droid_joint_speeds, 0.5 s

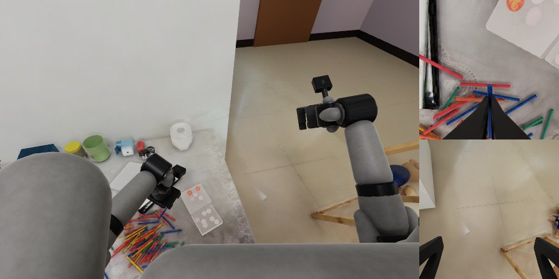R joints -1 20 5 -127 8 76 0, 588 -290 323, 73 -15 -66, 0 -97 23, 89. L joints 1 33 -23 -110 1 81 -24, 412 198 72, 7 -6 -100, -50 -86 2, 3. Torso joints 484. Base. Camera 65 61 749, 70 -1 -71, -1 -100 1

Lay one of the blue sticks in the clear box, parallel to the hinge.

[0.00, 0.00, 0.00, 0.00, 0.00, 0.00, 0.00, 0.01, -0.25, -0.02, -0.53, 0.07, -0.13, -0.16, -0.08, 1.00, 0.000, 0.000, 0.000, 0.000]
